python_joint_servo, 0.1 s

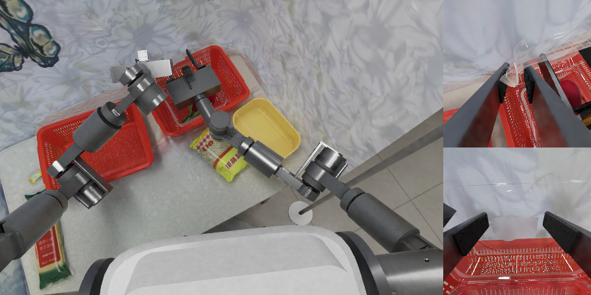R joints 142 -107 -139 -43 -60 24 89, 723 93 168, 93 37 0, 37 -93 0, 82. L joints -128 -95 144 -92 5 96 -56, 681 180 187, 63 2 -77, 4 -100 1, 20. Camera 67 10 997, 35 -4 -93, -11 -99 0
right.servo_j([2.479, -1.873, -2.433, -0.745, -1.050, 0.411, 1.550])
right.gripper.move(0.082)
left.servo_j([-2.237, -1.656, 2.510, -1.599, 0.081, 1.672, -0.972])
left.gripper.move(0.020)

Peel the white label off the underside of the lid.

left.gripper.move(0.000)
